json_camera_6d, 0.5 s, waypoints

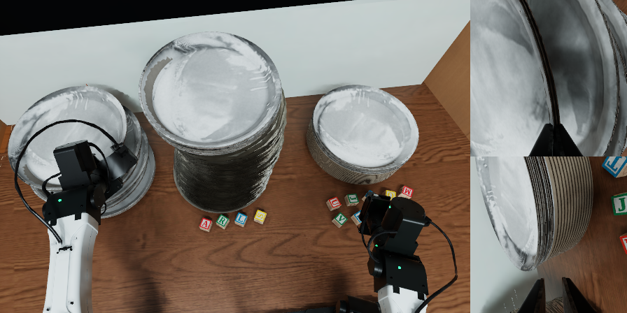R 345 104 740, 19 -44 88, -12 88 47, 14. L -335 34 744, -25 -21 95, 58 75 32, 4. Camera 912, -2 -46 -89
{"right": {"position": [0.345, 0.104, 0.740], "rotation": [0.974, 0.193, -0.116, -0.117, 0.876, 0.468], "gripper": 0.014}, "left": {"position": [-0.335, 0.034, 0.744], "rotation": [0.776, -0.628, 0.066, 0.580, 0.750, 0.318], "gripper": 0.004}}

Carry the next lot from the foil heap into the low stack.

{"right": {"position": [0.337, 0.100, 0.729], "rotation": [0.981, 0.161, -0.112, -0.089, 0.874, 0.478], "gripper": 0.013}, "left": {"position": [-0.369, 0.007, 0.576], "rotation": [0.933, -0.360, -0.022, 0.340, 0.858, 0.386], "gripper": 0.000}}
